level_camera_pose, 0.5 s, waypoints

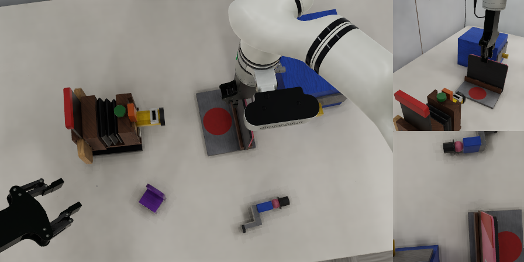R 83 794 269, -1 100 0, -99 -1 -17, 29. L -196 710 88, 63 58 51, 63 0 -78, 38. Camera 921, 0 97 26, 100 0 0
R521699317499600500401499483029 L451678272563558551563500422038

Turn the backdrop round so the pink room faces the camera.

R521704317499600500402499483000
